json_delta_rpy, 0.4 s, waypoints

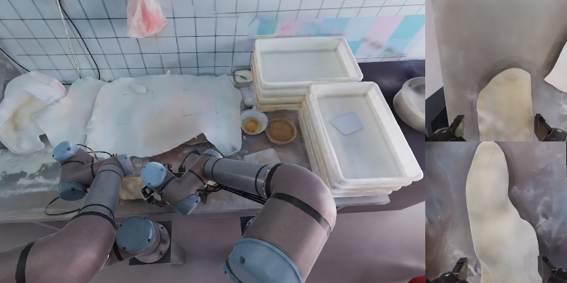R 214 140 80, 24 0 -97, -97 -1 -24, 87. L 222 365 62, -9 -27 -96, 100 -3 -8, 87. Camera -143 -32 1041, 50 -1 -86, -5 -100 -1

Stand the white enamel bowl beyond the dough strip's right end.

{"right": {"position": {"x": 0.9, "y": -11.6, "z": 37.9}, "rotation": {"roll": 0.1, "pitch": 0.0, "yaw": 0.0}, "grip": 0.54}, "left": {"position": {"x": -0.1, "y": 8.3, "z": 45.0}, "rotation": {"roll": 0.0, "pitch": -0.1, "yaw": 0.0}, "grip": 0.54}}
